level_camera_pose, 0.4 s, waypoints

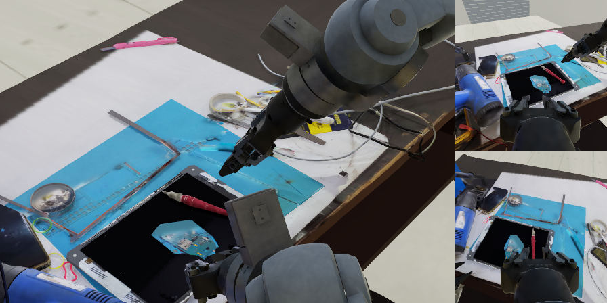R 2 651 744, -51 83 24, 42 0 91, 29. L -29 666 582, -32 64 70, 91 0 42, 30. Camera 757, 0 65 76, 100 0 0
R501663436449583524542500591029 L493666396468564570591500542030

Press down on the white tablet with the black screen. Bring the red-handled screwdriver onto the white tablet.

R500661435448582524542501591030
